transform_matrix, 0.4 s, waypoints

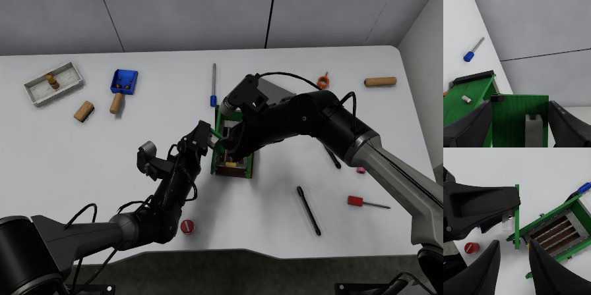R 308 -15 217, 19 58 -79, 80 -56 -22, 29. L 332 49 173, 92 -35 -18, 10 -22 97, 61. Camera 9 2 853, 40 0 -92, -1 -100 -1
right matrix: 0.574 0.796 0.192 0.308 0.586 -0.563 0.583 -0.015 0.572 -0.222 -0.790 0.217; gripper: 0.029
left matrix: 0.384 0.103 0.918 0.332 0.908 -0.224 -0.355 0.049 0.169 0.969 -0.179 0.173; gripper: 0.061

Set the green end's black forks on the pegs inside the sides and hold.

right matrix: 0.569 0.795 0.208 0.317 0.577 -0.567 0.587 0.000 0.585 -0.214 -0.782 0.200; gripper: 0.028
left matrix: 0.382 0.104 0.918 0.332 0.909 -0.223 -0.353 0.049 0.168 0.969 -0.180 0.173; gripper: 0.019
